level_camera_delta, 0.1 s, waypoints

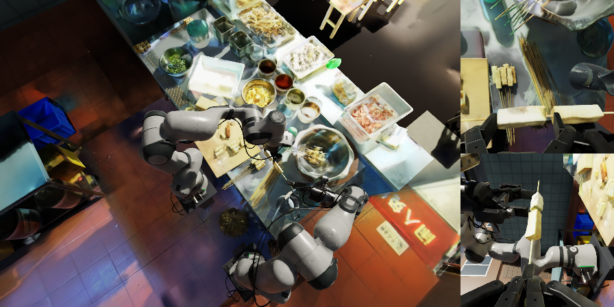R 304 1097 190, -92 0 40, 0 100 -1, 2. L 214 1091 337, 9 98 -15, 53 -17 -83, 75. Camera 1440, 0 95 30, 100 0 0

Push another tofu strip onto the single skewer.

R500500500500500499498 L467463514501500501501
